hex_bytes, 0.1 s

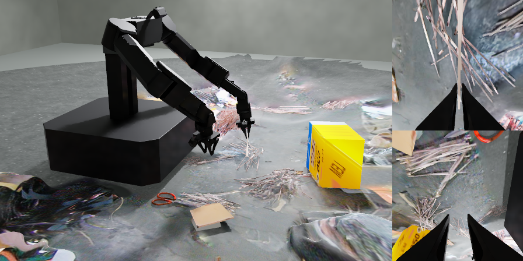R 54 700 1648, 11 99 12, -76 0 65, 35. L 284 812 2128, 16 98 -12, -97 17 14, 9. Camera 893, 0 34 94, 100 0 0

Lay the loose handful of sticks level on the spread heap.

800800800800800800A597FC80B82F800800800FFF
